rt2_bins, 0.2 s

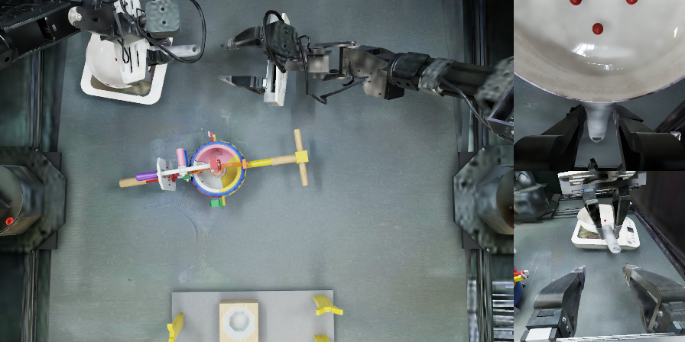R 242 59 87, 8 96 -26, 100 -8 0, 48. L 270 168 69, 6 -48 -88, 99 12 0, 25. Camera 0 7 849, 7 0 -100, 0 -100 0

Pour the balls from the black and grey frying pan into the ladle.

0 128 128 128 128 128 128 52 120 128 127 127 128 102 216
